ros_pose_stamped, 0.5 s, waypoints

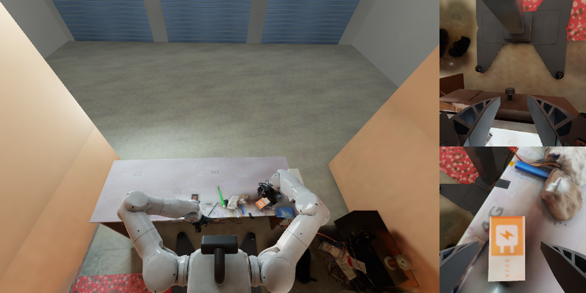R 418 -313 74, -17 26 -95, 84 54 0, 79. L 272 104 12, -3 -17 -98, -5 98 -17, 45. Camera -43 8 1246, 62 -1 -78, 0 -100 1
right_pose: {position: {x: 0.4178, y: -0.3130, z: 0.0744}, orientation: {x: -0.471, y: -0.868, z: -0.077, w: 0.138}}
right_gripper: {position: 0.0794}
left_pose: {position: {x: 0.2723, y: 0.1041, z: 0.0121}, orientation: {x: 0.023, y: -0.996, z: 0.085, w: 0.016}}
left_gripper: {position: 0.0450}

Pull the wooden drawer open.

right_pose: {position: {x: 0.4179, y: -0.3128, z: 0.0743}, orientation: {x: -0.471, y: -0.868, z: -0.077, w: 0.138}}
right_gripper: {position: 0.0800}
left_pose: {position: {x: 0.2812, y: 0.0872, z: -0.0500}, orientation: {x: 0.019, y: -0.996, z: 0.086, w: 0.017}}
left_gripper: {position: 0.0399}
